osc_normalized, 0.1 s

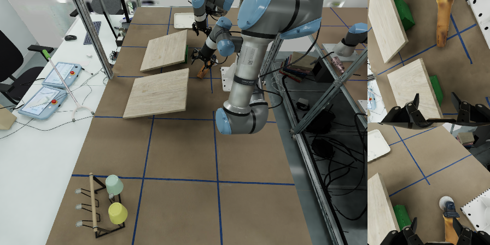R 277 -192 229, -18 -29 -94, -86 52 1, 83. L 323 157 233, 39 -6 -92, -85 36 -39, 75. Camera 374 1121 1000, 3 -57 -82, -100 -3 -1

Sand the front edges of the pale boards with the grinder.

[-0.003, 0.038, -0.006, 0.000, 0.000, 0.000, -0.89, 0.005, 0.013, -0.001, 0.021, -0.020, -0.005, -0.71]
